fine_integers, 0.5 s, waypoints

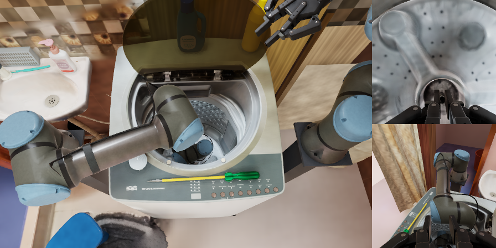R 119 -173 399, -39 72 -57, 88 47 0, 32. L 121 -17 -578, 11 19 -97, 87 -50 0, 11. Camera -274 5 824, 40 1 -92, -3 -100 -2
11866,-17269,39872,-11490,-19242,-6021,3152,12054,-1712,-57807,-26095,-15122,-3003,1086

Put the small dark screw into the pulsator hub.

11877,-17274,39879,-11486,-19235,-6024,3237,12053,-1710,-58398,-26073,-15142,-3006,40
